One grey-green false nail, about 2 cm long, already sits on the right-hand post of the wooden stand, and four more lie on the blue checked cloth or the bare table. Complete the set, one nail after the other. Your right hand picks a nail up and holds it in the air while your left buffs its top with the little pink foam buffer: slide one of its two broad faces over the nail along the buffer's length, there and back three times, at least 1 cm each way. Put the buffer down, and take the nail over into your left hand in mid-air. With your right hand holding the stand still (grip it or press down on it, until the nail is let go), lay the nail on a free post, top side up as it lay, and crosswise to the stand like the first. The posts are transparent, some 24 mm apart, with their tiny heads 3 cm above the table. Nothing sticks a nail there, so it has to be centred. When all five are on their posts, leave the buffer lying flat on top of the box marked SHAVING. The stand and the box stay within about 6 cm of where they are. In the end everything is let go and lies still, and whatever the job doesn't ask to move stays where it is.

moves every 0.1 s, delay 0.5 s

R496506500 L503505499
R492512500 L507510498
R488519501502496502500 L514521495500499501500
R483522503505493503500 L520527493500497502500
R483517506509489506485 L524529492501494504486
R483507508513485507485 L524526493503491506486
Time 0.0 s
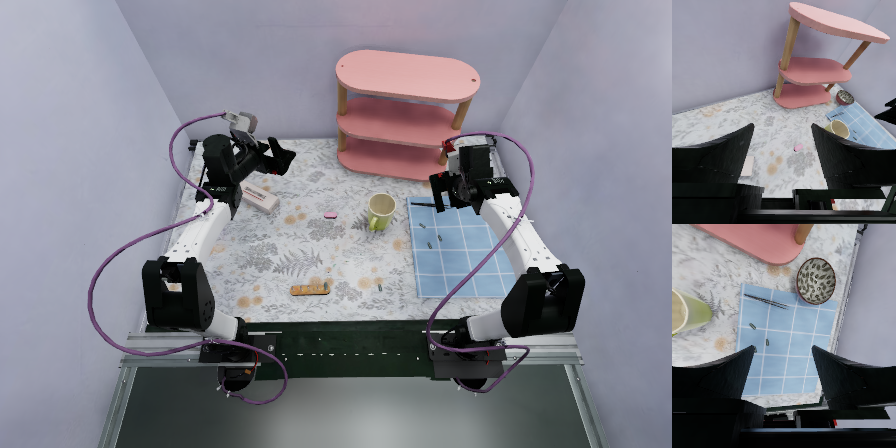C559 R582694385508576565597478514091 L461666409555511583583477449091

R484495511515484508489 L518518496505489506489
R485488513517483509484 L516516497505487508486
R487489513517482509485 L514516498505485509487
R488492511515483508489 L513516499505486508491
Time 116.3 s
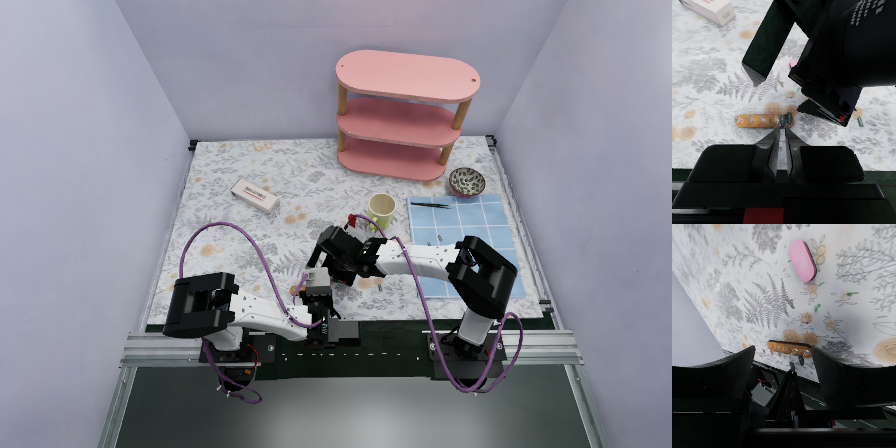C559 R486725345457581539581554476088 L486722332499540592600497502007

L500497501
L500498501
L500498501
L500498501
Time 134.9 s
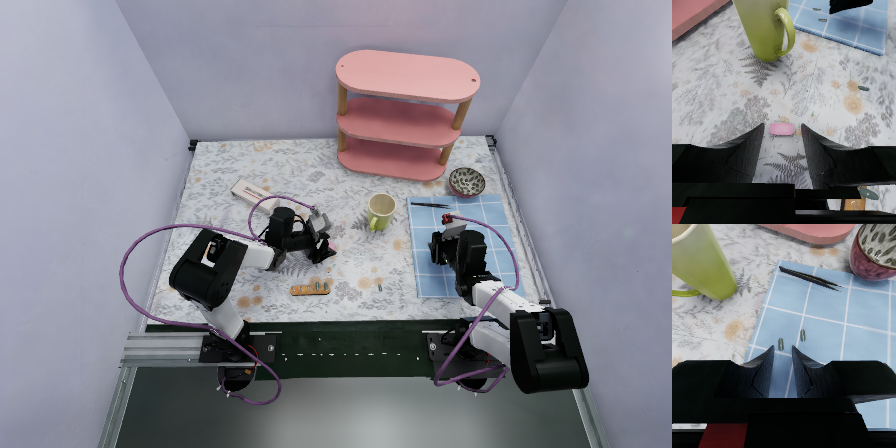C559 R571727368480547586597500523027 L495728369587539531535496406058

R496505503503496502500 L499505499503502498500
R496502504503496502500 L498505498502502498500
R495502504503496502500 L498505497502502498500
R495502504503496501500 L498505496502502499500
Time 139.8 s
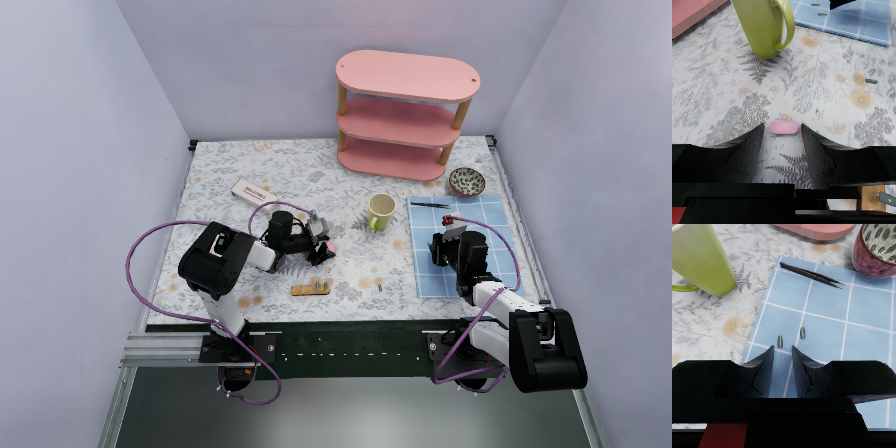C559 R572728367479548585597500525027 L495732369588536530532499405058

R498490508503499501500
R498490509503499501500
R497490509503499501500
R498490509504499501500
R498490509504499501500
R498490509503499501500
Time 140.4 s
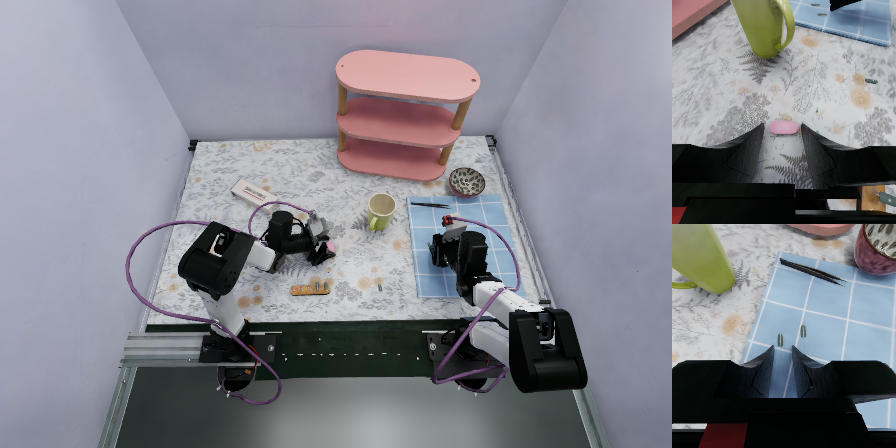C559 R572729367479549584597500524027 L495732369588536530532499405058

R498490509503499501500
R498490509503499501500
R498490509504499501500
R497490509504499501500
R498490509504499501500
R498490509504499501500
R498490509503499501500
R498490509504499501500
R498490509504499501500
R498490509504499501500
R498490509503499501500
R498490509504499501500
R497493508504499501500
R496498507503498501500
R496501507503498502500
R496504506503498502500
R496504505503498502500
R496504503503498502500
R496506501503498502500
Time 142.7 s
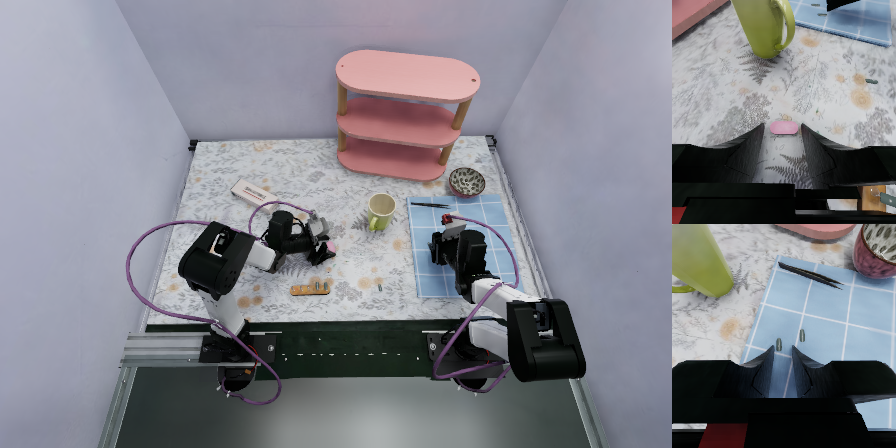C559 R572729369479548585597499524027 L495732369588536530532499405058

R496504499501498502500
R496502499501498502500
R496503498501498502500
R496504498500498502500
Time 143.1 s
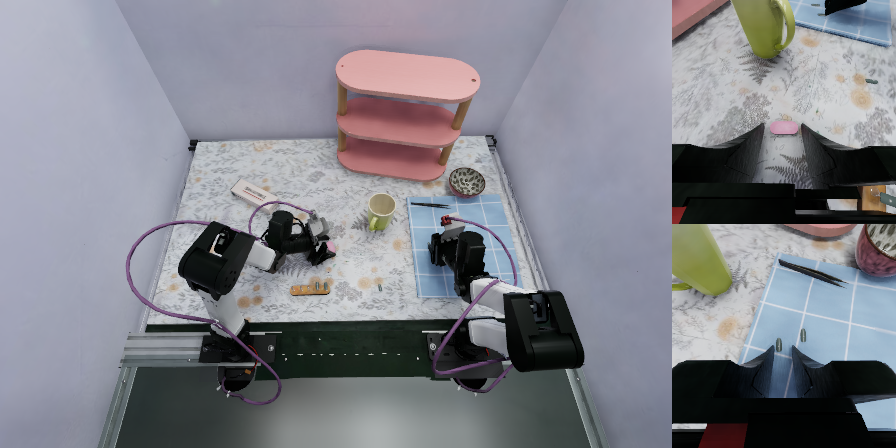C559 R572731369479547586597499524027 L495732369588536530532499405058

R496504498500498502500
R496504497500498502500
R496503498500498502500
R496503498
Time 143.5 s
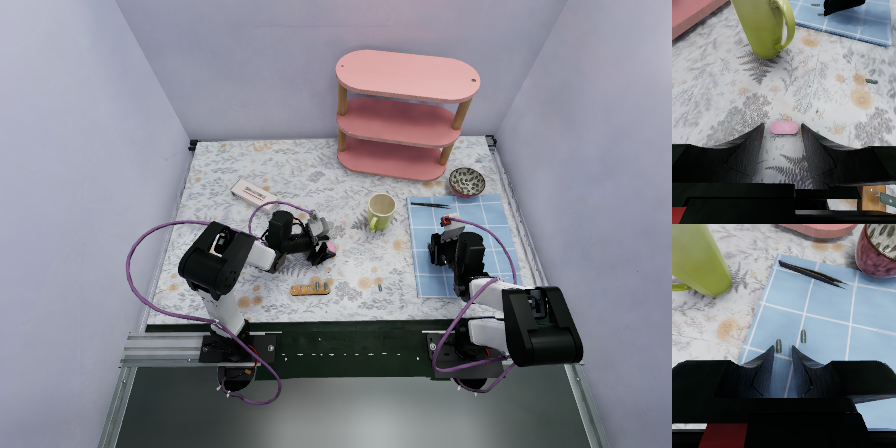C559 R572731370479546586597499524027 L495732369588536530532499405058

R496503498
R496503498
R496503498
R496503497
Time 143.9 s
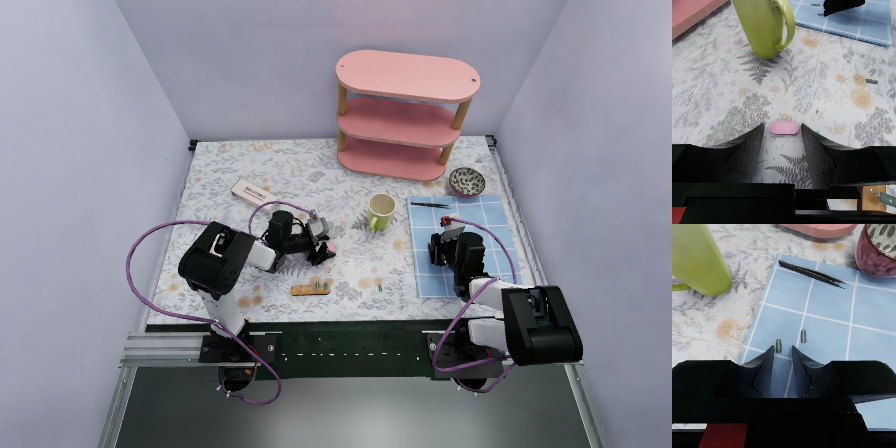C559 R572731370479546586597499524027 L495732369588536530532499405058

R496503497
R497502498
R498502499
R498502499
R498502499
R498502498
R498501498
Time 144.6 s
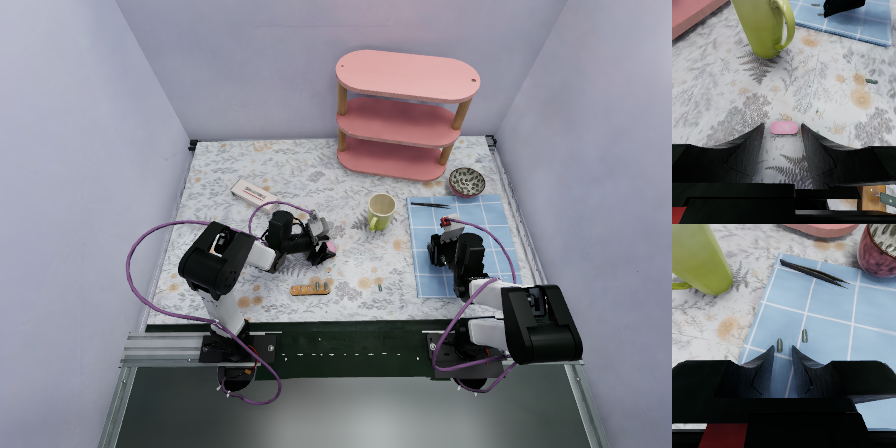C559 R571732369478546586597499525027 L495732369588536530532499405058

R498502498
R498502498
R498502498
R498502498
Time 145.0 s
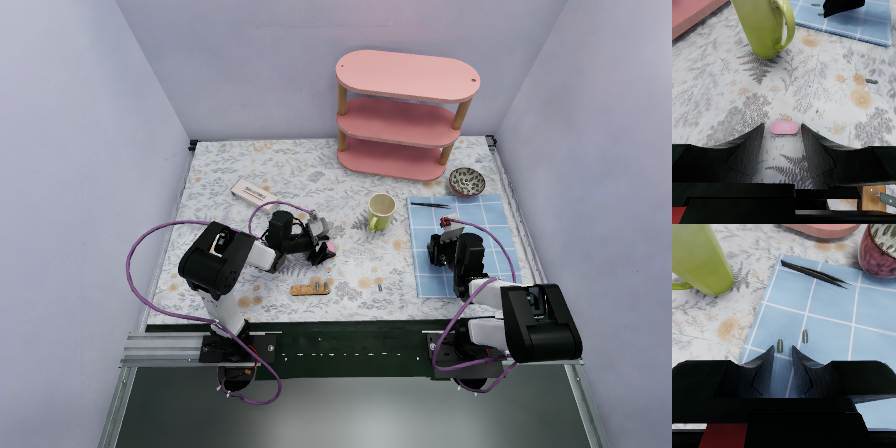C559 R571732369477546586597500526027 L495732369588536530532499405058

R499502498
R499502498
R499502499
R499501499
R499501499
R499503498 L500500500500500500470
R499504497498499500500 L500500500500500500470
R499504497498499500480 L500500499500500500477
R500504497498499500480 L500500500500500500493
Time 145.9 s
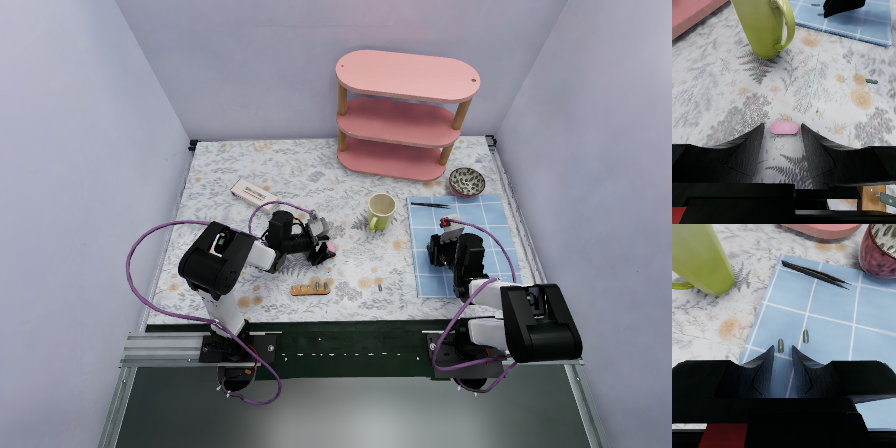C559 R571732369477545586597500526027 L495732369588536530532499405058

R500504497498500500486 L500500500500500500493
R500504497 L500500500500500500493
R500504497
R501504497
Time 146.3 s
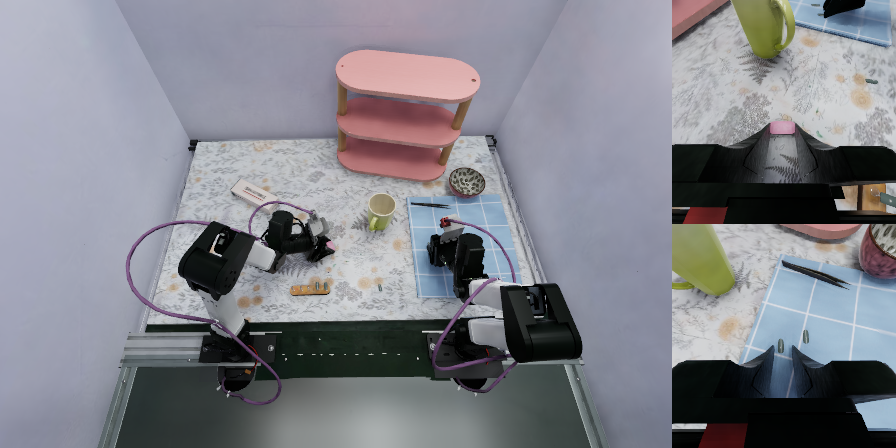C559 R571732369477545586597500526024 L495732369588536530532499405036

R501504498498500500506
R501504498
R500504498 L500497500
R500504497 L500494499
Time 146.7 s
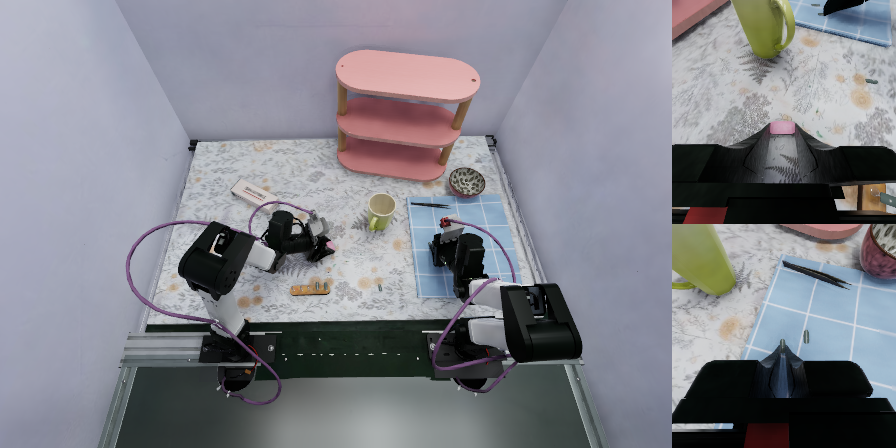C559 R571732369476545586596500526007 L495732369588536530532499405036

R499498501501500501500 L500490499
R498493504503500501500 L500486500
R498488506505500502500 L500480500
R498484507506500502500 L500476500
R498477507506500502500 L500472499500502500490
R497471506505500502500 L500470498500504500490
R492461505504495502500 L500469498499506500490
R488455504501491502500 L499470496499507500490
R478455503499484501500 L499471493498508500490
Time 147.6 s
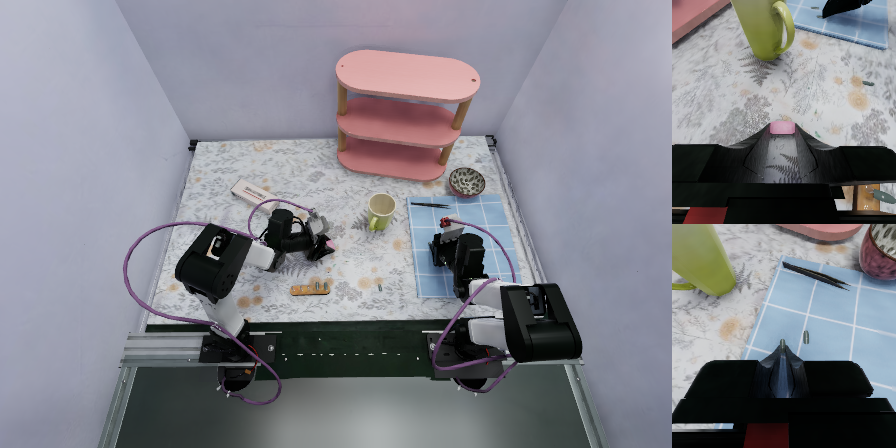C559 R571731369476544586596500526007 L495730369588536530532499405036

R469461499496479500500 L499472491497509500490
R464474494494475498500 L500472490497510500490
R461481491493473497500 L500471490497510500490
R458482491495471497500 L500472489497511500490
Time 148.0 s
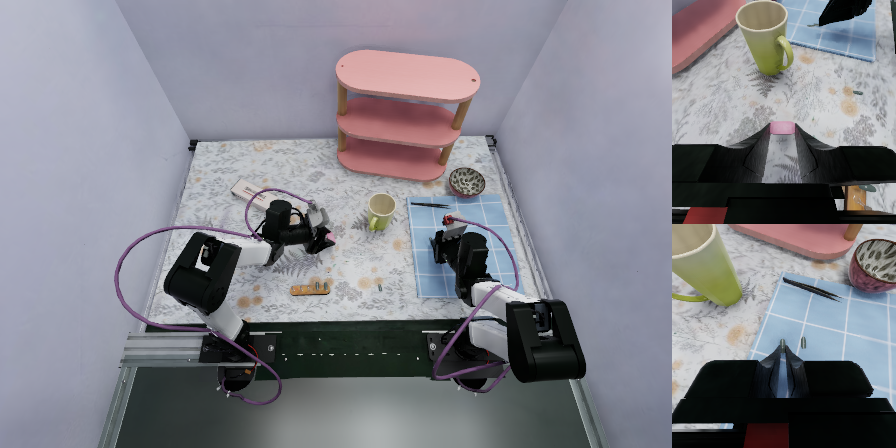C559 R570724371475539589596499528007 L496720371590534528530501405036

R457482492496471498500 L500471488497511499490
R458482493497471498500 L500471488498511499490
R458481493498471498500 L500471487498510499490
R458480493499470498500 L501470486498510499490
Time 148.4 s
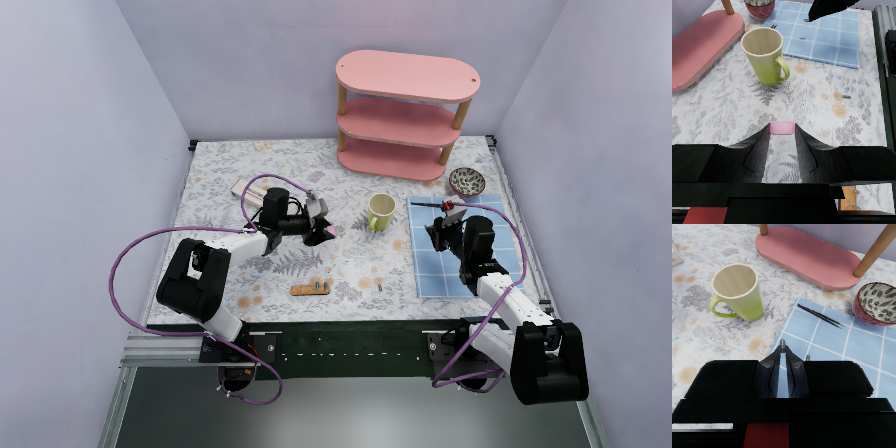C559 R562710372458538582589501545007 L496710372592534521522501402036

R459480492499470498500 L501470487497510499490
R459481491499470499500 L501472487497509499490
R459482490499470499500 L501474488497508500490
R458482490499470499500 L501481487496507500490
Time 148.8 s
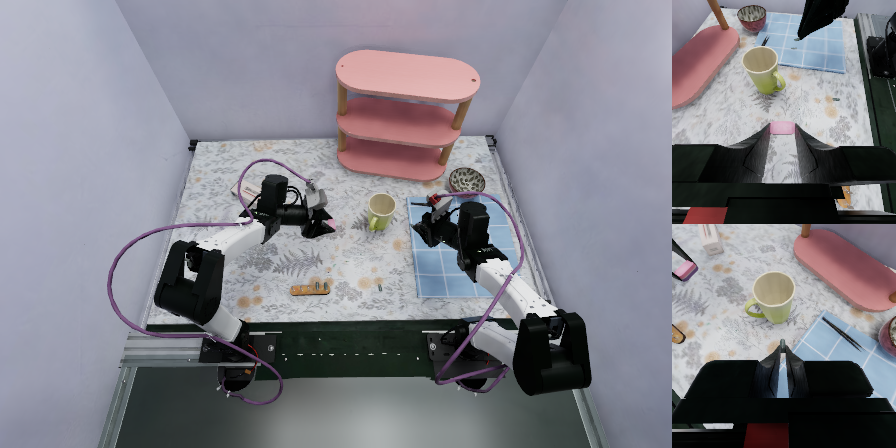C559 R552706372441541570577502564007 L497703372593533514515501401036

R457482489499470499500 L502484487496507500490
R456483489499470499500 L503488487496506500490
R456484487499470499500 L505491488495505500490
R455486486499471499500 L507499489495504500490
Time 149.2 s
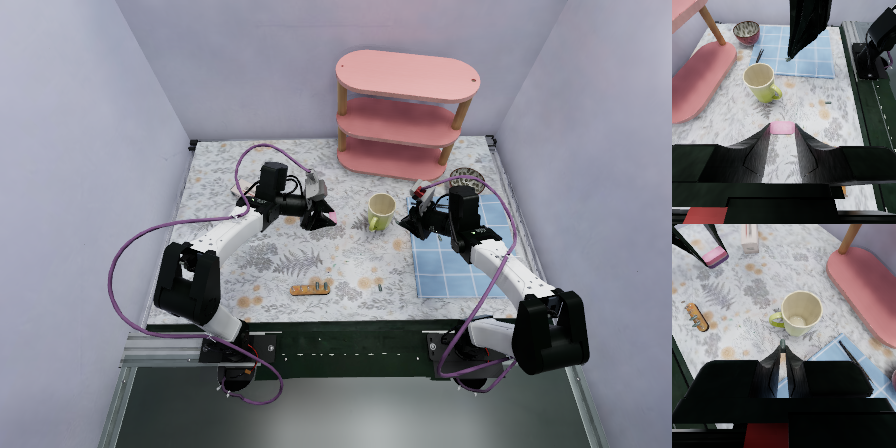C559 R539701372425543550556502583007 L498693372595532507507502400036

R458488486499474499500 L508504490495503500490
R467490486498479500500 L507507491496503500490
R473493486498483500500 L507509491496503500490
R478495487498486500500 L507510492496502500490
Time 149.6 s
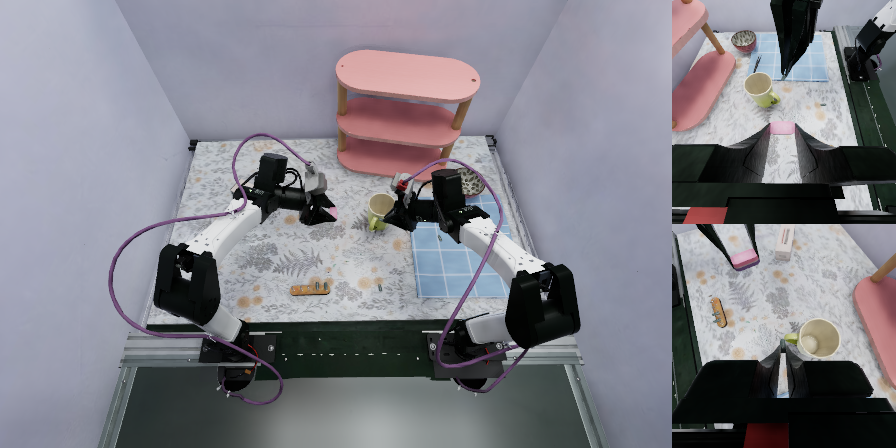C559 R528697372416544531535501594007 L498688371595531504503503400036

R479496489498487501500 L507510493496502500490
R483495490498489501500 L506511493495502500490
R486497491498492501500 L505513492494501501490
R489497492499494501500 L504514492494501501490
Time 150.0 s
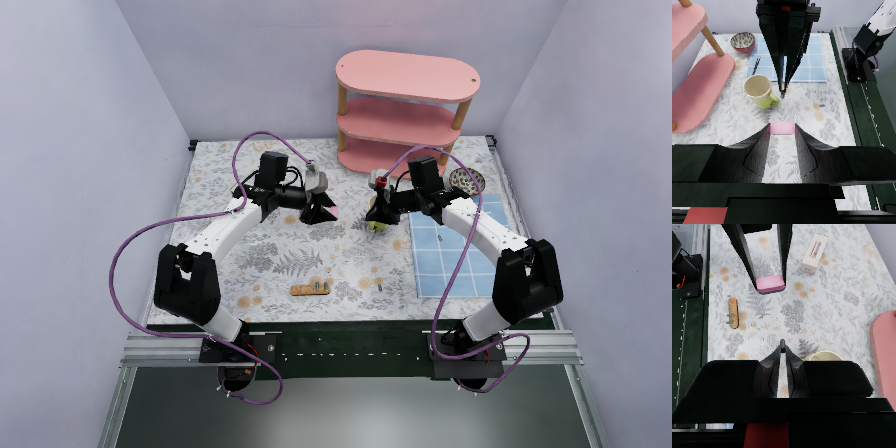C559 R516695371412546511513501599007 L499687371595531503502502400036

R488498492499495502500 L505513491494501501490
R489498493499496502500 L504514491494501501490
R490500495499497502500 L505514492494501501490
R490503495499497502500 L504515492494501501490
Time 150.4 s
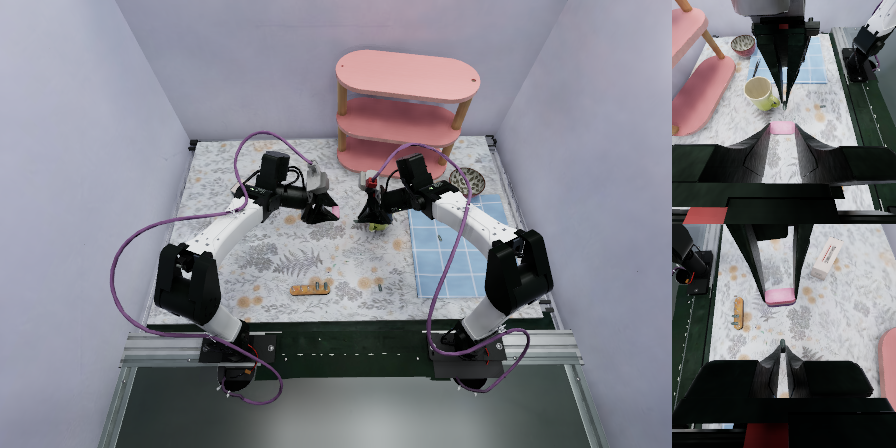C559 R512696370411546504506501600007 L500686371595531503501504400036

R492504495498498501500 L504514492494501501490
R494505494497498500500 L504514492494501501490
R496504493497498500500 L504513492494501501490
R497503493497498500500 L503512492494501501490
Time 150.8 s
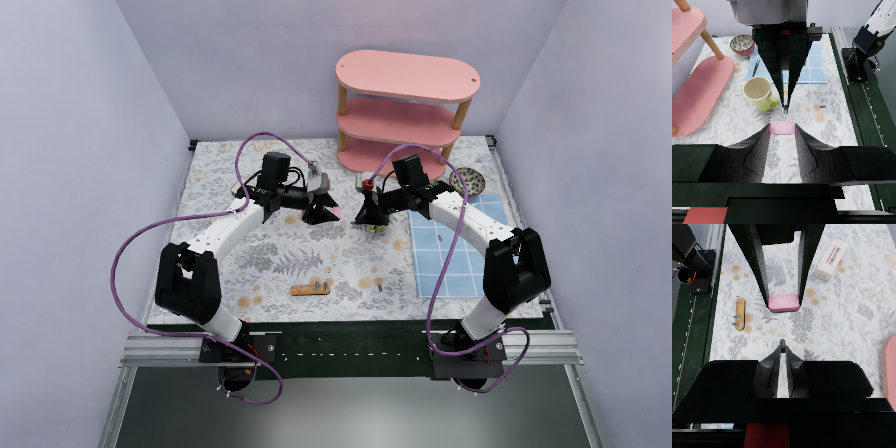C559 R510697369411546503503501600007 L500687371595531502501504400036

R497503493497498500500 L503512492494501501490
R497503493497498500500 L503512491494501501490
R497503493497498500500 L503512491494501501490
R497503493497498500500 L503512491494501502490
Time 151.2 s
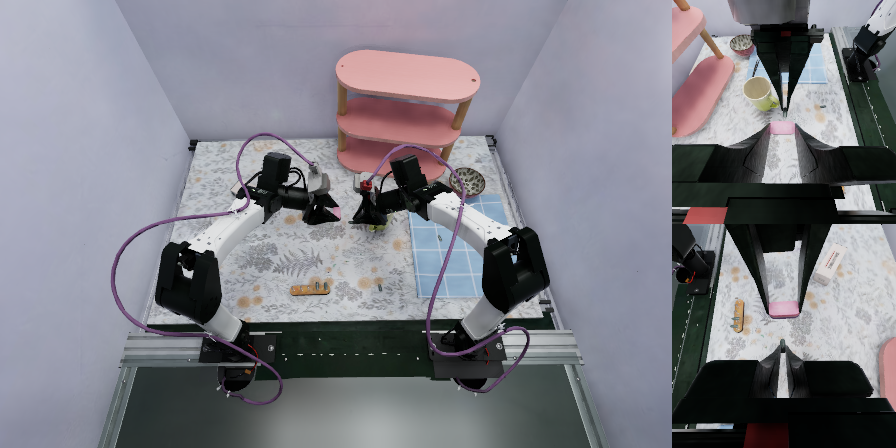C559 R508697370411545503502499600007 L500687371595530502501504400036

R497503493497498500500 L503512491494501502490
R497503493497498500500 L503512491494501501490
R497503493497499500500 L502512492494500501490
R499503494497499500500 L502512492494500502490
R500502496497499500500 L502512492494500502490
L502511492494501501490
L502511492494501501490
R500498498 L502511492494501502490
